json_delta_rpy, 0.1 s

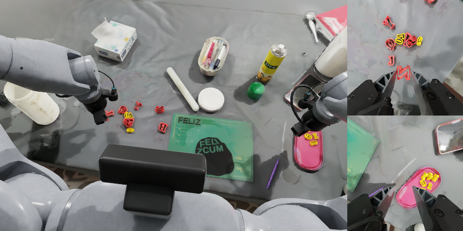R 360 -411 84, 0 0 -100, 55 -84 0, 36. L 344 264 72, 0 -1 -100, -92 -40 0, 31. Camera 5 -28 864, 42 5 -90, 12 -99 0

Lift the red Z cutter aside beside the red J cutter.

{"right": {"position": {"x": 1.2, "y": 25.9, "z": -1.4}, "rotation": {"roll": 0.1, "pitch": -0.1, "yaw": 1.5}, "grip": 0.45}, "left": {"position": {"x": -0.4, "y": 0.1, "z": -14.3}, "grip": 0.34}}
